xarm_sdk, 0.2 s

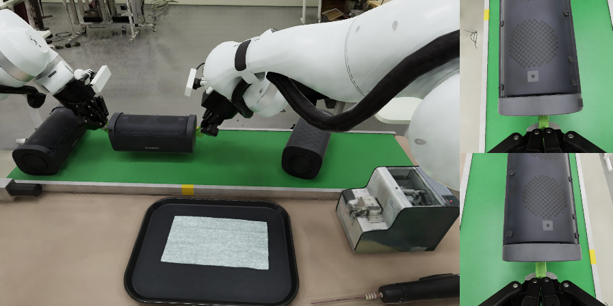R 647 75 102, 20 56 -80, 98 -4 21, 0. L 654 325 104, 6 -49 -87, -100 3 -9, 0. Camera -51 -4 576, 79 -1 -62, 0 -100 1
right.set_servo_cartesian([647.5, 74.9, 101.7, 165.5, -33.8, 95.6])
right.set_gripper_position(0)
left.set_servo_cartesian([653.6, 324.8, 104.4, -174.1, -29.2, -94.9])
left.set_gripper_position(0)

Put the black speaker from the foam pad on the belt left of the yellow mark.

right.set_servo_cartesian([676.7, 101.6, 102.8, 165.6, -34.2, 95.9])
right.set_gripper_position(1)
left.set_servo_cartesian([683.7, 331.3, 103.5, -174.4, -30.1, -95.1])
left.set_gripper_position(1)
